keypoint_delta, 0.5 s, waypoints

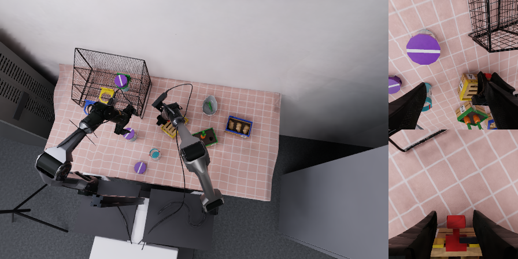R -149 1160 432, -24 95 20, 63 -1 78, 46. L -290 1040 353, 26 96 9, 44 -20 88, 78. Camera 1212, 1 96 29, 100 -1 0

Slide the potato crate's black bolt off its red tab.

R500500500480501476519500523 L500500500502499504498501496
